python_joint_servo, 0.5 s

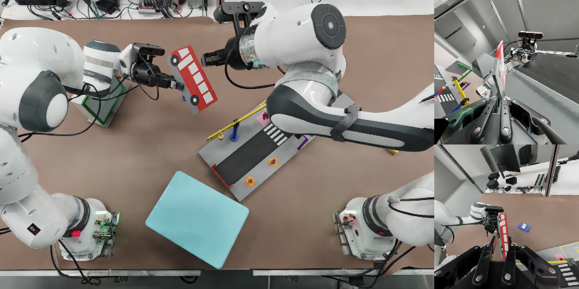R joints 36 -10 20 -120 0 154 37, 359 40 478, 39 55 -74, 45 -82 -37, 30. L joints -41 24 28 -122 -91 62 97, 368 140 342, -47 -85 22, -52 47 72, 3. Camera -80 21 1045, 34 1 -94, 0 -100 -1
right.servo_j([0.630, -0.182, 0.351, -2.093, 0.006, 2.683, 0.642])
right.gripper.move(0.030)
left.servo_j([-0.714, 0.420, 0.496, -2.134, -1.582, 1.081, 1.692])
left.gripper.move(0.003)

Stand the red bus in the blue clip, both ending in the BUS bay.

right.servo_j([0.630, -0.182, 0.351, -2.094, 0.006, 2.683, 0.642])
left.servo_j([-0.682, 0.457, 0.470, -2.090, -1.667, 1.022, 1.731])
left.gripper.move(0.000)
